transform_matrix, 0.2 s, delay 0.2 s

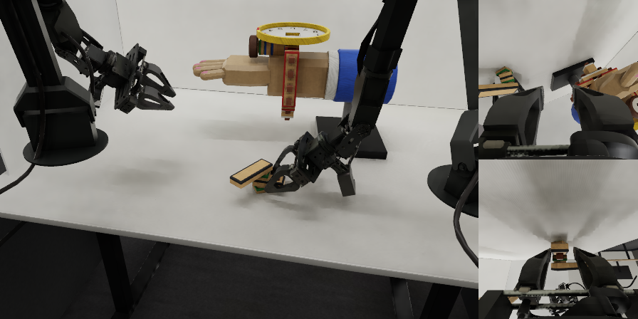R 203 -10 36, 2 70 -72, -100 4 1, 46. L 244 224 178, 45 -63 -64, 88 18 44, 29. Camera -451 -73 476, 84 17 -52, 20 -98 0
right matrix: -0.041 -0.999 0.022 0.203 -0.717 0.044 0.696 -0.010 -0.696 0.013 -0.718 0.036; gripper: 0.046
left matrix: 0.159 0.878 0.451 0.244 0.758 0.184 -0.625 0.224 -0.632 0.442 -0.637 0.178; gripper: 0.029

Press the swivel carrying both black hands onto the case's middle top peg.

right matrix: -0.025 -0.999 0.026 0.206 -0.708 0.037 0.705 -0.002 -0.706 -0.001 -0.709 0.034
left matrix: 0.159 0.878 0.452 0.244 0.759 0.184 -0.625 0.224 -0.631 0.442 -0.637 0.178; gripper: 0.030
